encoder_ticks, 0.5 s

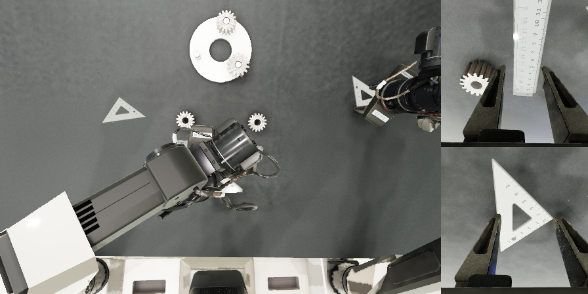R joints -5 110 -103 56 3 117, 411 -337 12, 0 0 -100, -86 51 0, 54. L joints -57 119 -113 64 22 42, 294 37 59, 3 -1 -100, -100 7 -3, 38. Camera 380 -3 563, -16 1 -99, 1 -100 -1
1993,3295,874,2683,2076,3383,54,1399,3400,766,2778,2293,2529,38

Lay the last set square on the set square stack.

1991,3279,736,2844,2077,3381,41,1682,3254,915,2709,2180,2702,67
